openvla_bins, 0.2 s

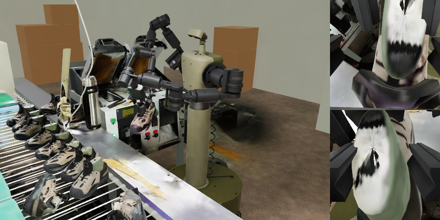R -127 -45 1851, -15 96 -24, -84 1 55, 45. L -145 -32 1831, 14 51 85, 94 21 -28, 77. Camera 897, 0 -94 -34

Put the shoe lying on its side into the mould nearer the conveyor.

128 128 128 128 128 128 0 128 126 125 128 128 128 255
